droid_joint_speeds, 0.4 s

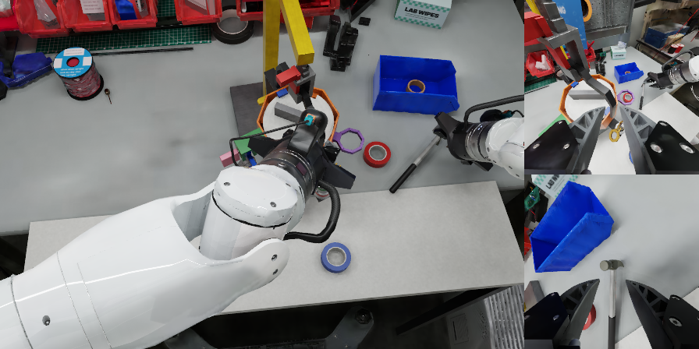R joints 15 -17 -16 -91 164 21 -54, 553 -371 61, 52 8 -85, -62 -65 -44, 37. L joints -68 -58 29 -118 -168 22 38, 434 -62 296, 67 -38 -64, -49 -87 -1, 21. Camera 94 51 899, 44 -4 -90, -8 -100 0

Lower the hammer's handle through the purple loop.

[-0.09, -0.13, -0.03, 0.17, 0.00, 0.02, 0.09, 0.51, 0.23, -0.03, -0.10, 0.06, 0.13, -0.05, 0.08, 0.72]
